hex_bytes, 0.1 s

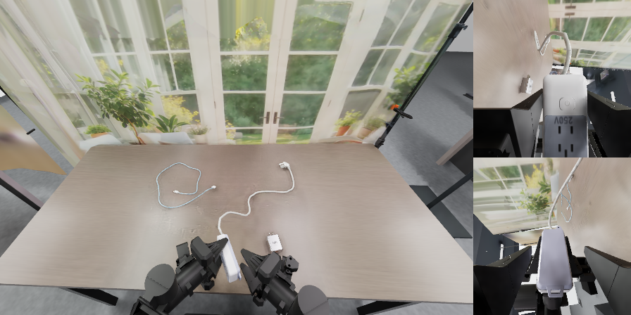R 26 554 168, -73 10 68, -1 99 -15, 72. L -30 555 203, 71 13 69, 4 -99 14, 45. Camera 693, 1 70 72, 100 -1 0

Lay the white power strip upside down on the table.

7CE7F082D80B7E47FE28F8008008008008008009B9
